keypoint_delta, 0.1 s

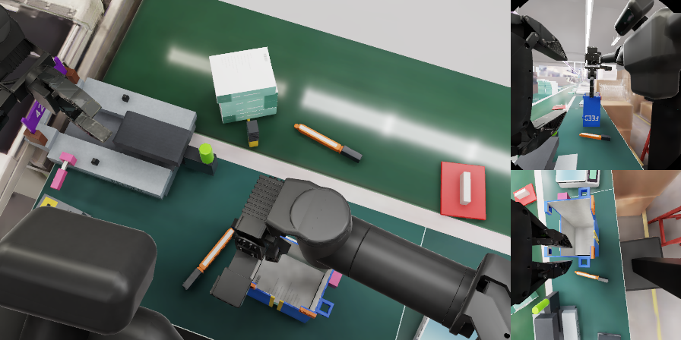R 4 987 206, 1 100 0, -90 1 44, 31. L -253 898 393, 82 8 -57, -8 100 2, 108. Camera 1200, 0 94 34, 100 0 0

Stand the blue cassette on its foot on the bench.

R499516499497499500505499496 L500500500
